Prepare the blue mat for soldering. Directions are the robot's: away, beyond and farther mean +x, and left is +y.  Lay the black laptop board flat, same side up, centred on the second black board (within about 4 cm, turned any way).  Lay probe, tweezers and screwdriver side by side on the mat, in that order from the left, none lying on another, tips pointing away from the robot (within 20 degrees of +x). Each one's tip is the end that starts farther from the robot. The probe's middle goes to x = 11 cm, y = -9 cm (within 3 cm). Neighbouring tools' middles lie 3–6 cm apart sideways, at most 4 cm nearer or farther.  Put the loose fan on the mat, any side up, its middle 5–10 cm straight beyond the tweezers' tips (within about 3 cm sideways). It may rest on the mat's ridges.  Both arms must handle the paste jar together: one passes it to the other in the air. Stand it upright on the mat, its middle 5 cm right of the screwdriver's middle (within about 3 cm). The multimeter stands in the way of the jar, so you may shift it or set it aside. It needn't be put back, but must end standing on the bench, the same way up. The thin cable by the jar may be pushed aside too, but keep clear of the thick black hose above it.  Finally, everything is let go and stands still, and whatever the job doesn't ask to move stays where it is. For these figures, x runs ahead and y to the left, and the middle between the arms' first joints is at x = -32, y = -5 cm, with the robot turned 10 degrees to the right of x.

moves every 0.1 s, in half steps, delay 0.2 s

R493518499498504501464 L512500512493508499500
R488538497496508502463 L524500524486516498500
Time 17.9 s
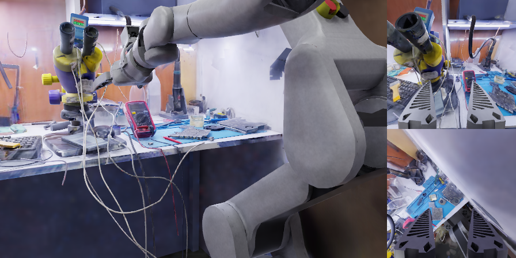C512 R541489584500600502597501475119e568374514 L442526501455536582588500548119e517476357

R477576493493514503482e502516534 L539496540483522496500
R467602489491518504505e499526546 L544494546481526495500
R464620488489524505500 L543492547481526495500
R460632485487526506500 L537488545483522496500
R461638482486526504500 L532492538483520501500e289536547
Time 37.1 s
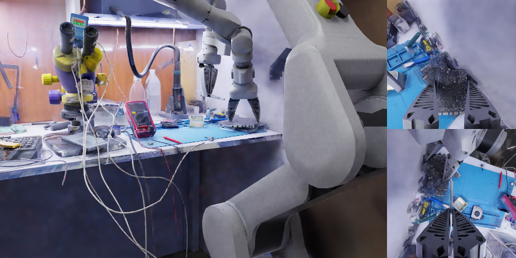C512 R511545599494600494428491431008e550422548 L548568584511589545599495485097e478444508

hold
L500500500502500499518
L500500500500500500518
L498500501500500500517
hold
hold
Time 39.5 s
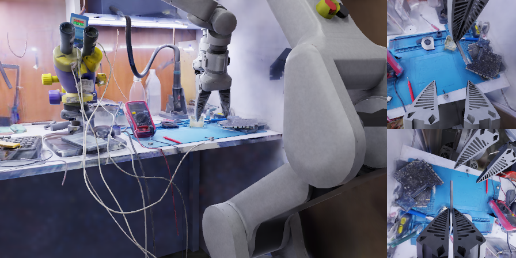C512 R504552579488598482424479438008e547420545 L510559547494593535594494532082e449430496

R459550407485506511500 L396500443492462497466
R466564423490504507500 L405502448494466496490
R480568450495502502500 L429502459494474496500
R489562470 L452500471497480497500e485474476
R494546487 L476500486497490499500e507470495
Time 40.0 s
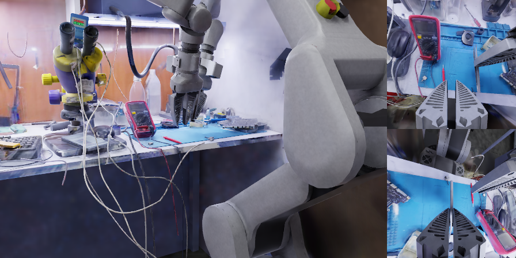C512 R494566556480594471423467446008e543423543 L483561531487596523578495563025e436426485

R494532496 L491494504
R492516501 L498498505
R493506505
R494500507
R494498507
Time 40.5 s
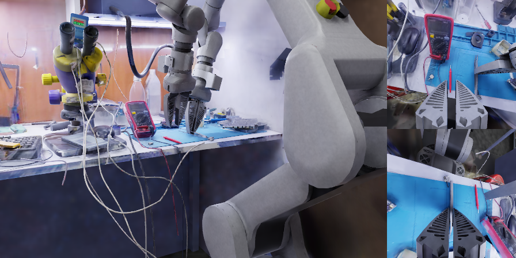C512 R494573553480593470423466446008e541428543 L480560529486597522575495566025e435423483

R493498505
R493498505
R495498504
R497498503
R496498502
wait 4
R498498501500500500510 L498512501
R500496500500500500510 L498526501
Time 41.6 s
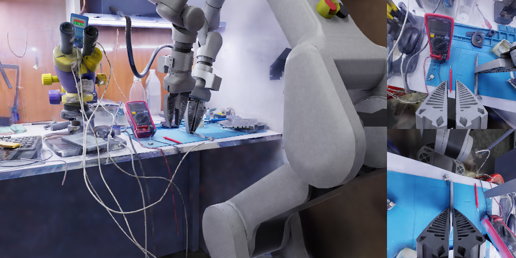C512 R494573554480593470423466446007e541428543 L480561529486597522575496566025e435424483

R502498499500500500508 L498538501
L499544503502502499500
R504484500 L498538505
R505468502 L498530505e514512516
R511442510 L497524508e514508516
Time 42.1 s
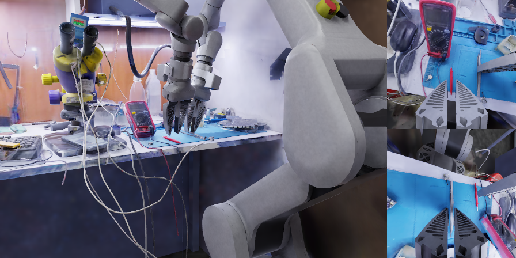C512 R493572555479593471423466446016e542426543 L480569529487597521575496566025e436428485

R513424514500498500500 L495520504
R497436538511494504500 L496512502
R485458559518490507500 L499506503
R468484586529482511511 L500502504501500502481
R458500604536478512511 L499500503501500502481
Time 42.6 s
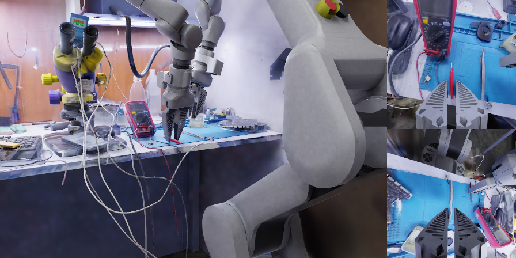C512 R494559561478594475425467442016e543418541 L479573529487597522576496565025e437430487

R456506613539478514506 L499498503502500499494
R459508614540476515500
R460512612540476515500
R459514610539478514500e508522518
R462512598535480511500e512528523
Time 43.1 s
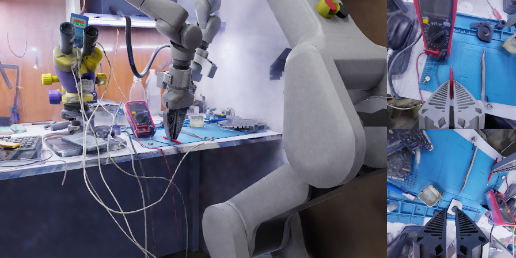C512 R483558589468595501442481421026e542417540 L479573530487597522575495566008e437430487

R462510587530482513500
R472510560522486510500
R486510543515492504500
R495508519507496501500
R501506506
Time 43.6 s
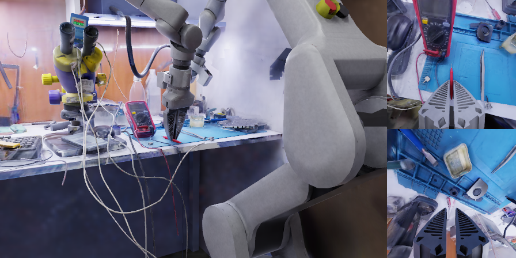C512 R473560611457588521456499410026e544423544 L479573530487597522576495565008e437430487

R504504500
R506504499
R504504500
R504504500
R504502500
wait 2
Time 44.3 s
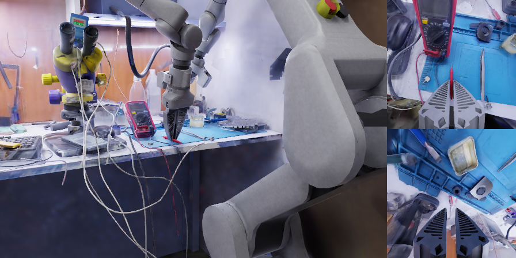C512 R473560612457588521457500410026e544424544 L479573530487597522576495565008e437430487

L501484502
L501466502
L508466523498502501500
L514476542
L520490561499504503500
L525502566498506501500
L519520542
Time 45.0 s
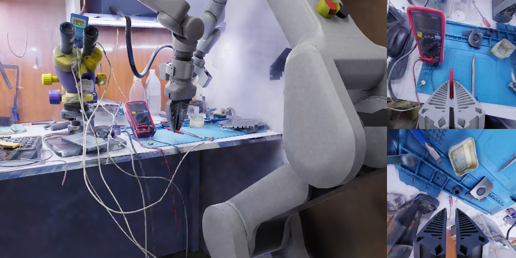C512 R473560612457588521457500410026e544424544 L482566538487596524577494564008e439426488

L510534517
L507534501
L505530496e501530506
L503518497e496522502
L499508494
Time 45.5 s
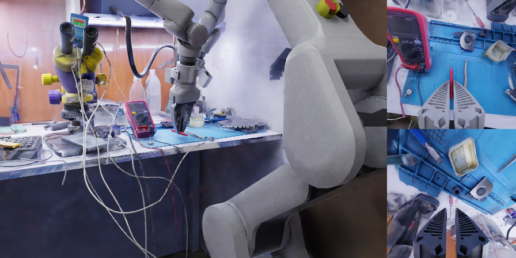C512 R473560612457588521457500410026e544424544 L485572546488596524578495562008e443430493

L499502498
hold
hold
R495514502 L499500498498502501517
R489528505 L499500498498502501517
R483546505 L500500500501500502511
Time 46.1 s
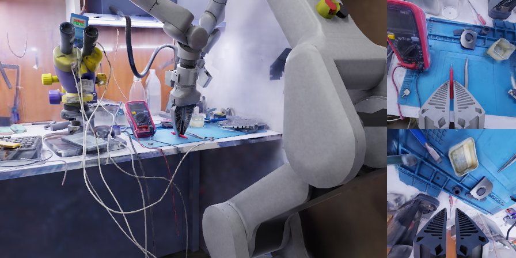C512 R473561613457587522457501410026e544426545 L485573545488597523578495562013e443432493

R480556504
R483550501 L499484498
R488538499 L498470496
R491530500 L497442497
R492528501 L494424492
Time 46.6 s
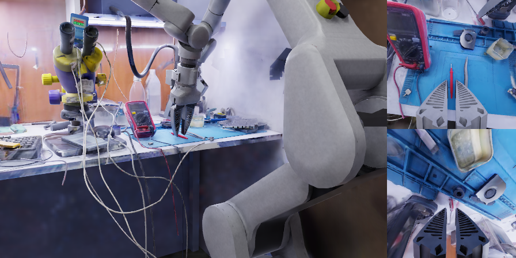C512 R470570614457588522457501410026e544436547 L485571546487596523579495562023e443431492

R494518501 L467420495509500509500
R497508497 L439426496518502516500
R499502498498500501482 L410442500528504525540
R499500498498500501482 L392454502533504531540
R499502498500500500494 L402462500532502528540e533466511
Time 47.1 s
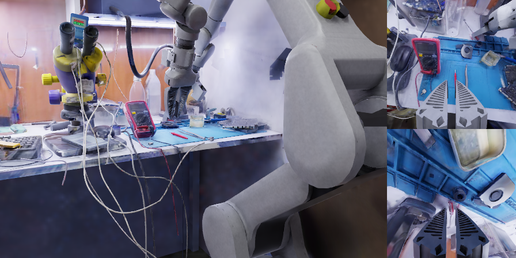C512 R468574615457588521457501410020e545441548 L476555544480593531580497560032e440420487

L418466501528502523540e549472527
L447468513523504518538
L466480508516504512521
R498500496498500501505 L483492501507502506507
L496496500e517490508
